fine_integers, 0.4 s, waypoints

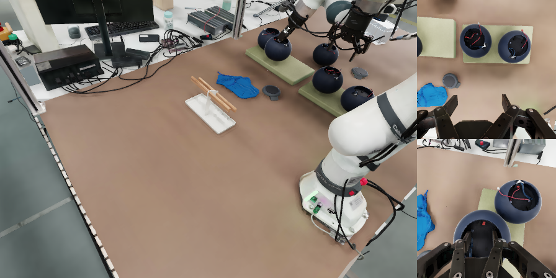R 632 53 152, 33 7 -94, 22 -98 0, 50. L 290 165 286, 0 0 -100, -100 -9 0, 88. Camera -35 1135 764, 46 -46 -76, -63 -77 9
63236,5293,15184,-30424,-3376,-5373,4958,29012,16465,28642,-23185,21189,70,8840

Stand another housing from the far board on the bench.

60895,-439,15425,-30280,-3313,-5266,6891,29021,16468,28647,-23171,21209,66,8840
